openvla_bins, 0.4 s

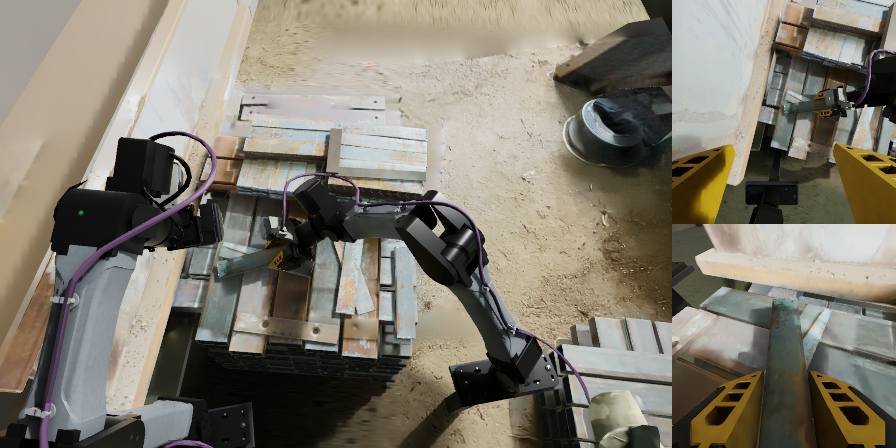R -148 72 966, -82 47 33, -27 -82 50, 41. L -258 10 682, -9 6 99, 98 -15 10, 93. Camera 889, 0 -50 -86

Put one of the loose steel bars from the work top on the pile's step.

129 110 96 126 131 125 0 128 128 128 128 128 128 255
